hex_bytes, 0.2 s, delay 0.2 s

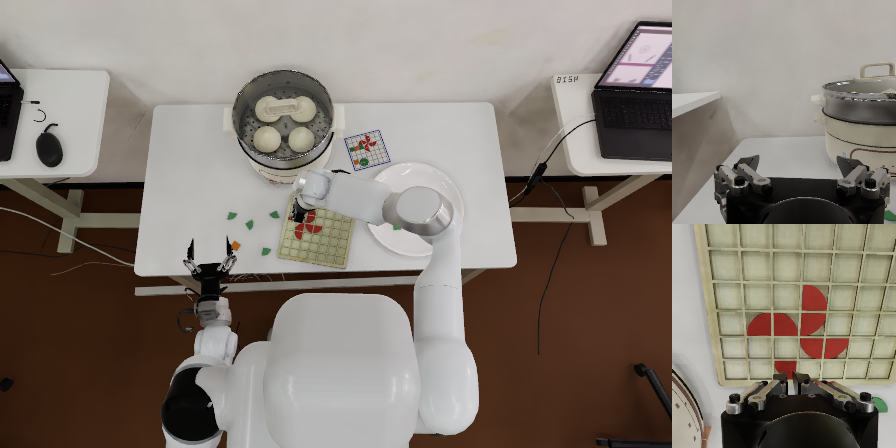R -126 1375 459, -31 95 5, -17 0 -98, 11. L -333 1202 337, -13 18 98, 99 8 12, 90. Camera 1396, 1 95 30, 100 -1 0

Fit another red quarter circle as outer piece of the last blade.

80C7FE82A800800800E68800800800800800800000
